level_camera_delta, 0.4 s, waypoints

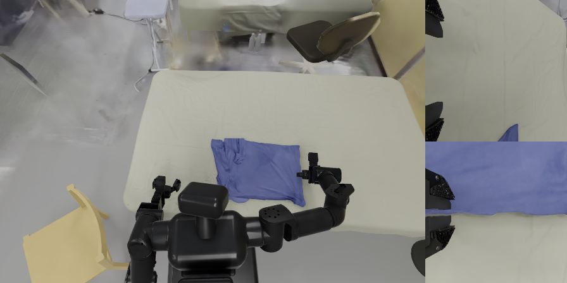R 542 1417 490, 3 94 33, 100 0 -9, 9. L -285 1325 448, 9 61 79, 99 2 -12, 82. Camera 1448, -2 89 46, 100 2 0

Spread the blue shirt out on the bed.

R501498503501499499491
